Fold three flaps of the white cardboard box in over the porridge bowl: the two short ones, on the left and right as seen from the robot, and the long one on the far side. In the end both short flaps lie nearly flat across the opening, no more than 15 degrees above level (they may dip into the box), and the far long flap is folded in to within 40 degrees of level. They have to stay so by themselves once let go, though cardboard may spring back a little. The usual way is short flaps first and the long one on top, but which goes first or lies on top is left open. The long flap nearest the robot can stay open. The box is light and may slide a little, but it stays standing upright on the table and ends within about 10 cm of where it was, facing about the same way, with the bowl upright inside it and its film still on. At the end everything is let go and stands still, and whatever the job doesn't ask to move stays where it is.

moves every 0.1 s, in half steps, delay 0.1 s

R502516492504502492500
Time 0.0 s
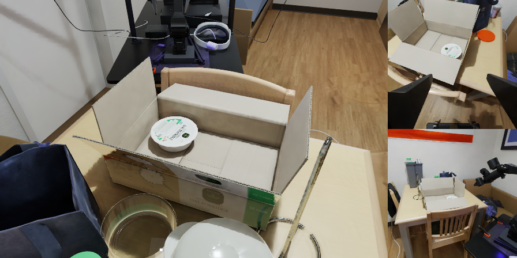C540 R480566470498565424400499502087

R503532483509502485500
R504562466515506471500
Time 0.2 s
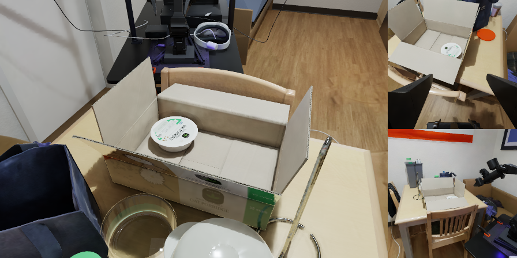C540 R480568469499566425400501503086

R504582455520508461500
R504602445526510452500
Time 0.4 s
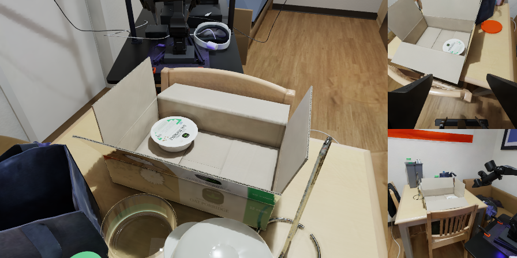C540 R480575465504570429401512506086

R506606441528510448500
R508600442526510452500
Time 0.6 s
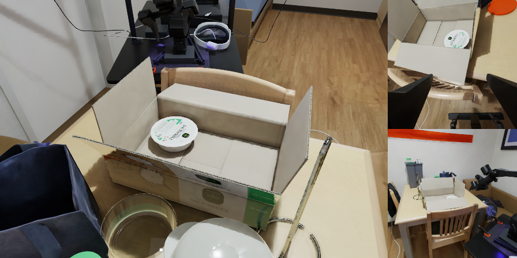C540 R480582461511574433403523510086

R506592448524510456500
R505564461517508467500
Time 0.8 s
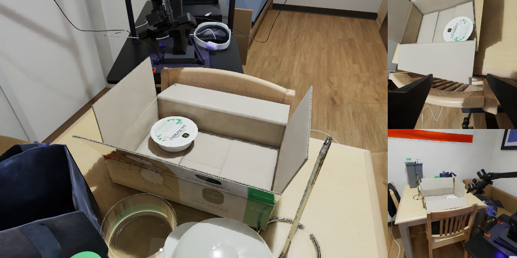C540 R480596454524577442411542519086

R504544473512506478500
R500520486505502489500
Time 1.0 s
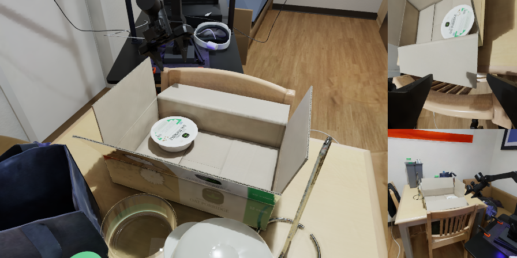C540 R481602451530578445416549524086

R501508494
hold
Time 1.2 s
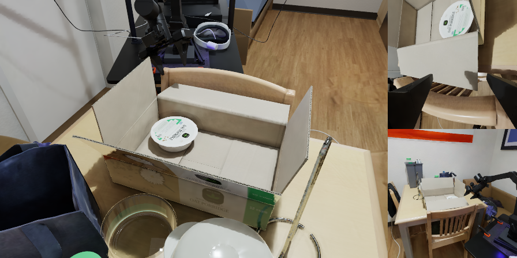C540 R481604450532578446418551526086

hold
hold
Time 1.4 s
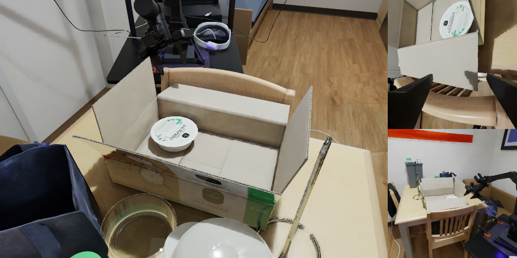C540 R481604450533578446418552525086

R504512495
R506526491
R508548487
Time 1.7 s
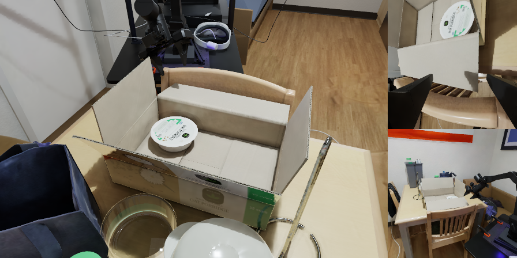C540 R481605449533578446418552525086

R509560485
R511556483
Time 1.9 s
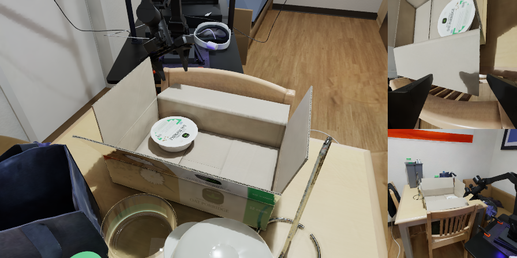C540 R482610448533578446418552525086

R513548487502498499500
R519522490501496497500
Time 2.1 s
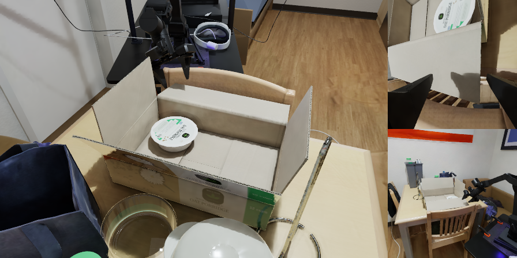C540 R483616447533578446418552525086

R529504493502494499500
R526478495500494500500
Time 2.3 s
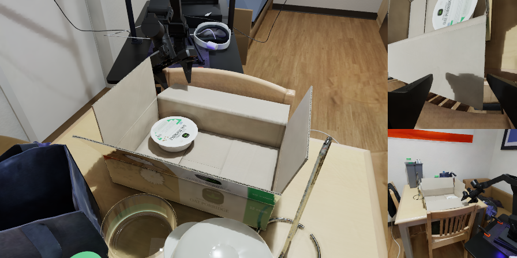C540 R485618446534578447418552523086

R518462498
R507452496
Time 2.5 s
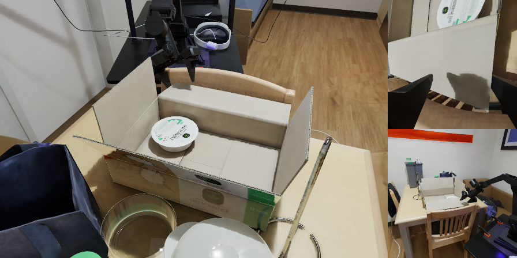C540 R487616445535578448417552522086

R503446493
R486450497499498503500
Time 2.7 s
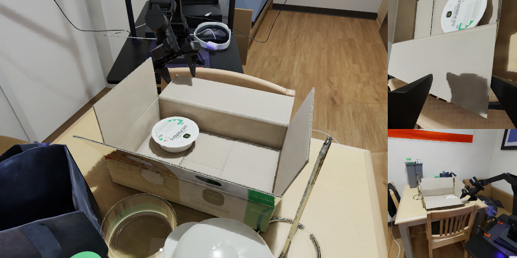C540 R488611445535578448417552522086

R471454503498500504500
R457458490493508522500
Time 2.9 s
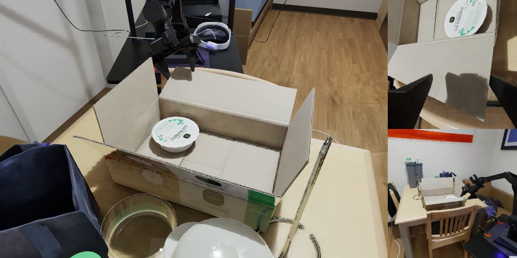C540 R487607444535578448417552522086

R453462476488514539500
R453462464485518553500
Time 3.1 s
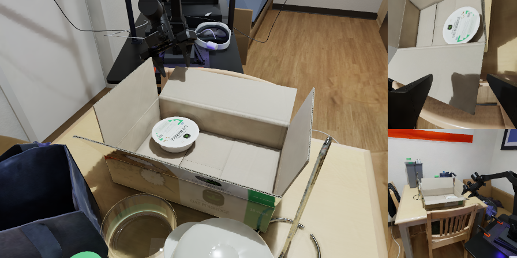C540 R482602443526579445413545523086

R449460462484520556500
R450460461484520556500
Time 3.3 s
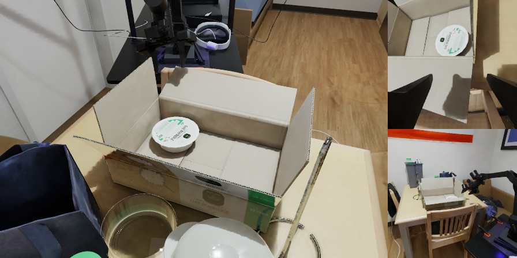C540 R479599441513580441409534525086

R448460460484520556500
R456476455488514539500
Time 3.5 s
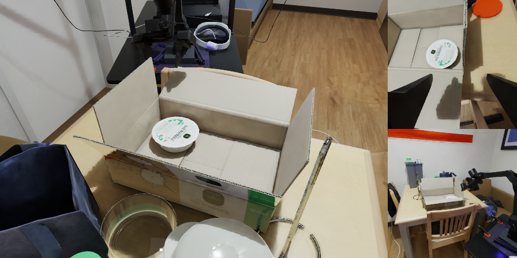C540 R473594436489575435406512531086

R465488447494510523500
R477498450497504509500
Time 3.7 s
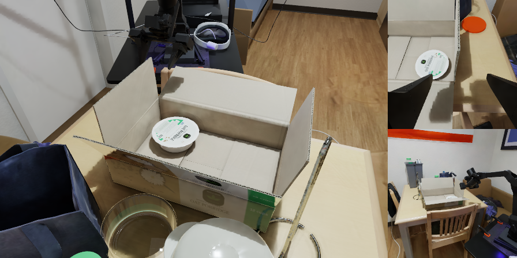C540 R469591431477570433406501534086

R482502462
R491502479
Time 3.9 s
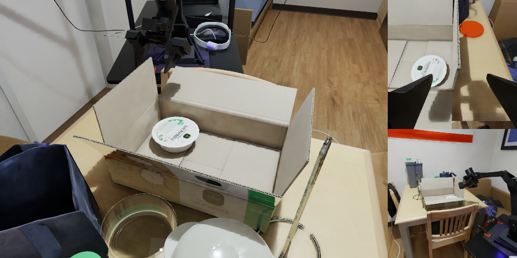C540 R467592426473569433407499536086

R497500492
hold
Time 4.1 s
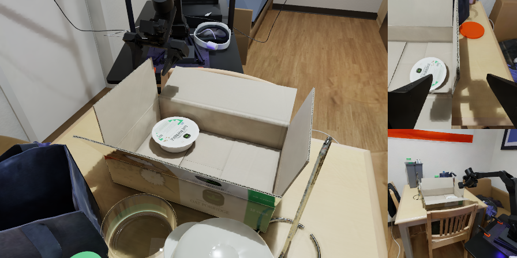C540 R466592425474569433407499536086

hold
hold
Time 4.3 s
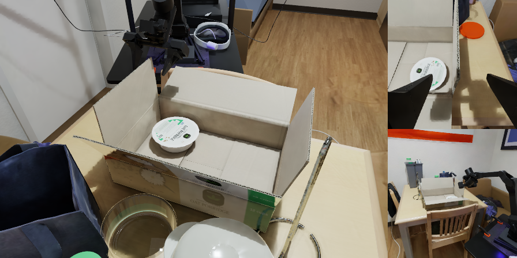C540 R466592424474569433407499536086

R501502490500500500460
R498506479502500499460
R498504475500500500460
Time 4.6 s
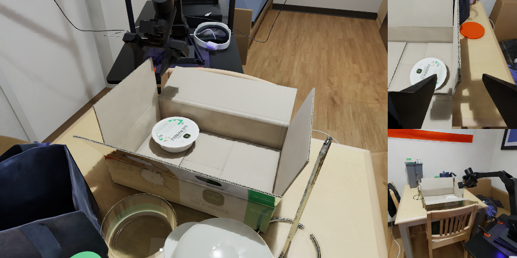C540 R466592423474569433406499535061

R498502475500502500460
R499502484500502500471
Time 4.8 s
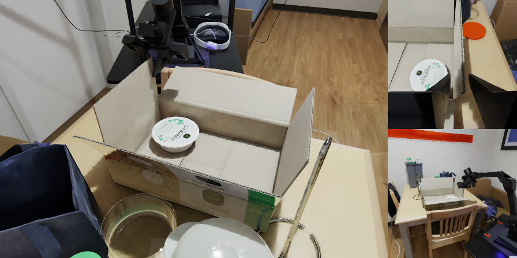C540 R466593421474569433407499535023

R498500494500500500482
hold
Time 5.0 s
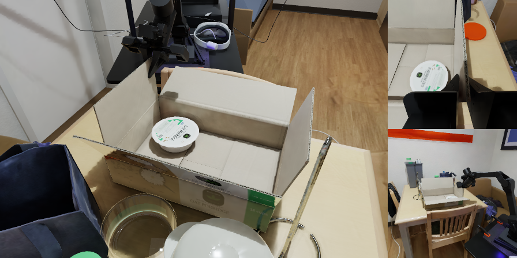C540 R466593419474570433407499536003

hold
R501502502
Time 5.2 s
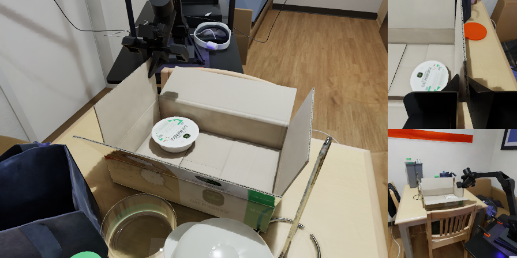C540 R466593419474570433407499536003

R501502504
R501502516500504500497
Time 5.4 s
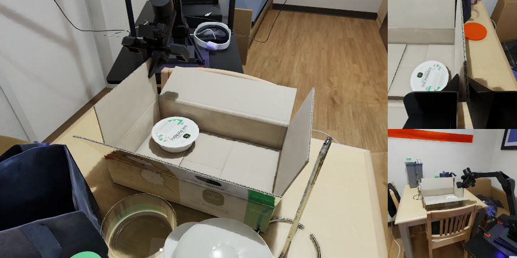C540 R466593419474569433407500536003

R504502528500506500497
R506502546500510500497
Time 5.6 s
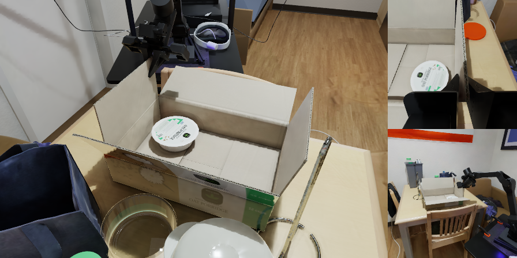C540 R466593421473569433407499537003

R511502557500510500497
R510504563500512500497
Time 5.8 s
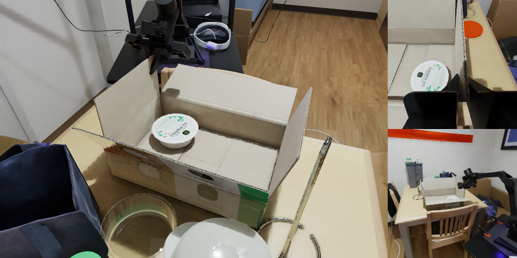C540 R466593424471569434408499539003

R512502562500512500497
R512502562502512499497
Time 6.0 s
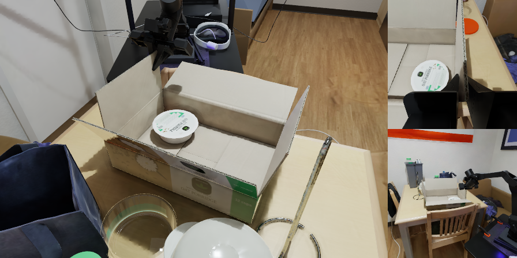C540 R468593431469569435410499543003

R512502562500512500497
R510502551500508500497
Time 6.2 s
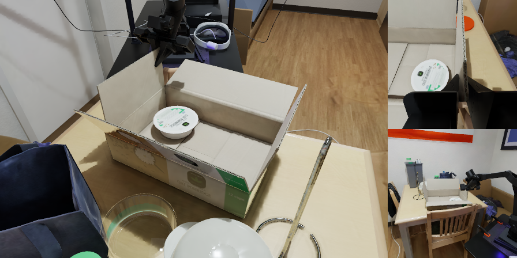C540 R469593437466569436411499547003

R508502541500506500497
R503500522
